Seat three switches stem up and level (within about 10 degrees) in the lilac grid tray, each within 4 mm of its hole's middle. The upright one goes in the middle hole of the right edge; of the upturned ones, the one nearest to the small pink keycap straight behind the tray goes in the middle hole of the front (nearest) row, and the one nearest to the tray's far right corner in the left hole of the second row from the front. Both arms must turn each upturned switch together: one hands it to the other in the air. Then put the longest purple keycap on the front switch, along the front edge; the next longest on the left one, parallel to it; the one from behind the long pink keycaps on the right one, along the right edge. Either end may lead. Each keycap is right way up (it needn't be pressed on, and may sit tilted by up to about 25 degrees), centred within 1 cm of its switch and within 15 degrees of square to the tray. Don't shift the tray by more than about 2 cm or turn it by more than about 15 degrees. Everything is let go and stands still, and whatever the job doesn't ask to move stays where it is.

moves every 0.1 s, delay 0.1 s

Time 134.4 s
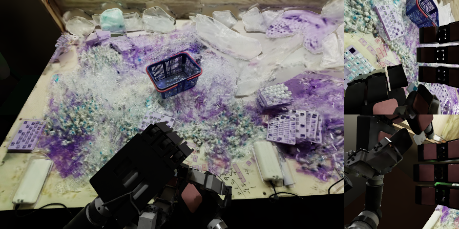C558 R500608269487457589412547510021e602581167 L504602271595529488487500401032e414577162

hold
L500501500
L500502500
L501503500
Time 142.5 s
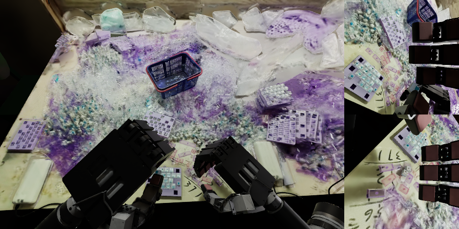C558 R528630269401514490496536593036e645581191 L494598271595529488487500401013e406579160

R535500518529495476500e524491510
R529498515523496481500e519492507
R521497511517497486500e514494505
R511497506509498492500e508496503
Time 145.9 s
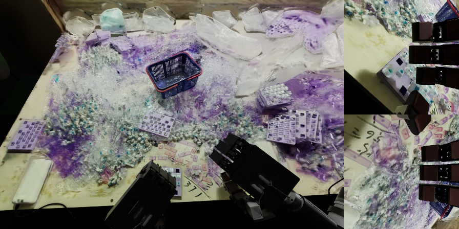C558 R544629277415553499492490599036e655577195 L492643263584553511507510401013e425573163

L501501502500499498500
L501500502
L501501500
L501503500
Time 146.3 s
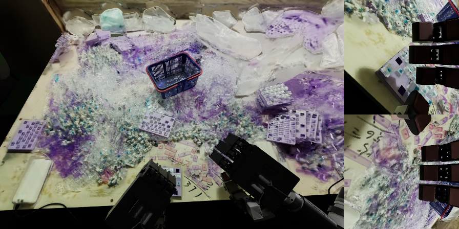C558 R544629277415553499492490599036e655577195 L492643263585551512508510401012e426573164

L500503500
L500502500
hold
L500502500
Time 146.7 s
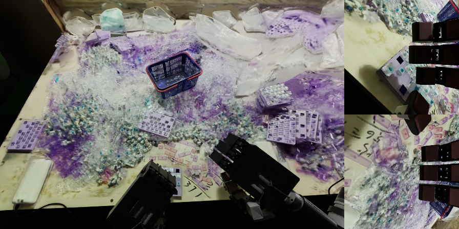C558 R544629277415553499492490599036e655577195 L493644263585551512508510401012e426573165

L500503500
L500502500
hold
hold
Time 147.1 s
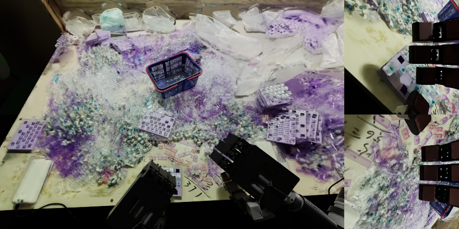C558 R544629277415553499492490599036e655577195 L493645263585551512508510401012e426573166

hold
hold
L500500500500500500519
L500500500500500500519
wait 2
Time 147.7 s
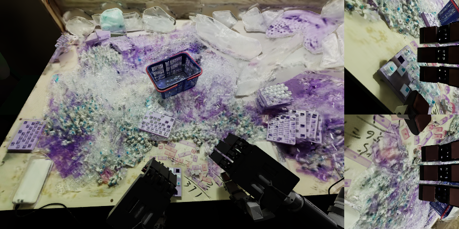C558 R544629277415553499492490599036e655577195 L493645263585551512508510401032e426573166

hold
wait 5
L500499499
L500493499
L500488499
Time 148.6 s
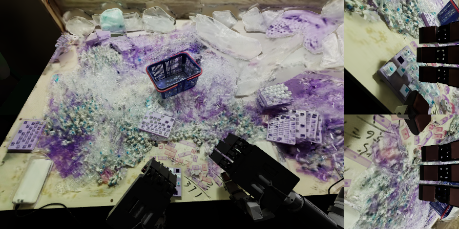C558 R544629277415553499492490599036e655577195 L492644263585551512509510401031e426573165

L500487499
L500487499
L500492500
hold
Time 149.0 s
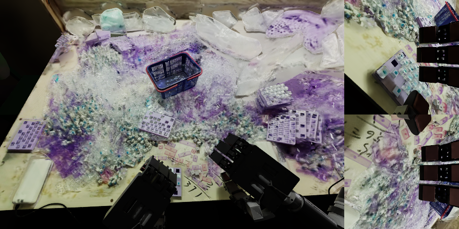C558 R544629277415553499492490599036e655577195 L492639263585551512509510401031e426571161

hold
hold
L494501499
L489503499500498501500
L487504499500497502500
